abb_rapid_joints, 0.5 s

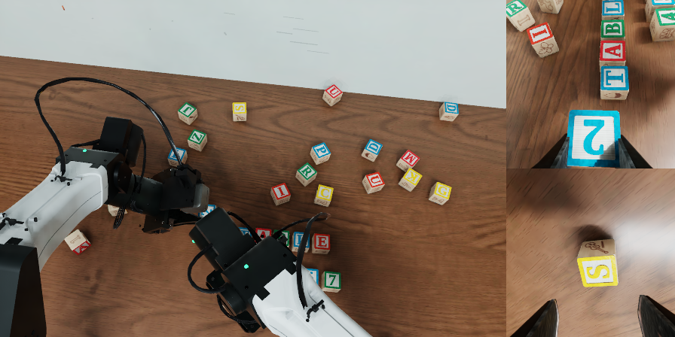R joints 47 107 79 -53 -3 87, 258 29 80, 6 13 -99, -65 -75 -14, 49. L joints -3 117 79 -43 49 83, 394 112 85, 8 -76 -65, -100 -5 -7, 29. Camera 134 9 777, 46 3 -89, 11 -99 3
T_ROB_R: MoveAbsJ [46.9,107.4,79.4,-53.0,-3.2,87.1], vmax, fine, tool0;
T_ROB_R: g_MoveTo 49.3;
T_ROB_L: MoveAbsJ [-2.9,117.1,78.5,-42.6,49.4,83.2], vmax, fine, tool0;
T_ROB_L: g_MoveTo 29.1;

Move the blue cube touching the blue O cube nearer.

T_ROB_R: MoveAbsJ [48.3,110.3,81.9,-54.5,-1.0,83.2], vmax, fine, tool0;
T_ROB_R: g_MoveTo 49.4;
T_ROB_L: MoveAbsJ [-0.1,114.1,71.7,-42.0,50.4,88.2], vmax, fine, tool0;
T_ROB_L: g_MoveTo 19.3;
